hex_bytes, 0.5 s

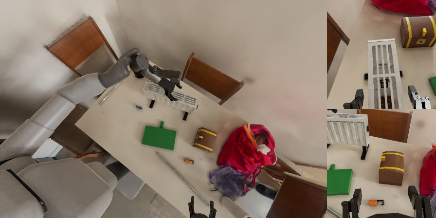R 163 605 -237, 20 29 94, 98 -3 -20, 72. L 77 623 260, 72 64 -27, -35 0 -94, 70. Camera 871, 0 96 27, 100 0 0

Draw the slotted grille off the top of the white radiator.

8008008008008008000007367FE89D81D7F380308C
